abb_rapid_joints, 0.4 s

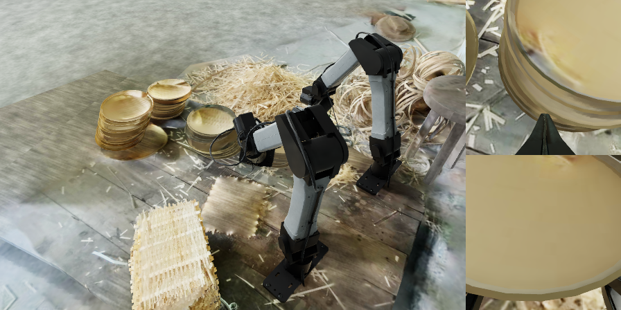R joints -14 113 56 -43 -59 -105, 303 -158 31, 11 85 -51, 99 -11 3, 97. L joints -23 91 44 -11 24 31, 304 28 58, 30 -56 -77, -88 -48 1, 0. Camera -166 633 792, 51 -52 -69, -71 -70 0
T_ROB_R: MoveAbsJ [-14.4,113.4,55.7,-43.3,-58.7,-105.0], vmax, fine, tool0;
T_ROB_R: g_MoveTo 97.2;
T_ROB_L: MoveAbsJ [-23.0,91.1,44.1,-10.5,23.7,31.1], vmax, fine, tool0;
T_ROB_L: g_MoveTo 0.0;

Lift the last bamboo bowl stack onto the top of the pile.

T_ROB_R: MoveAbsJ [-7.6,113.2,49.3,-30.7,-60.6,-93.2], vmax, fine, tool0;
T_ROB_R: g_MoveTo 98.2;
T_ROB_L: MoveAbsJ [-28.3,93.4,43.3,-5.6,20.8,26.6], vmax, fine, tool0;
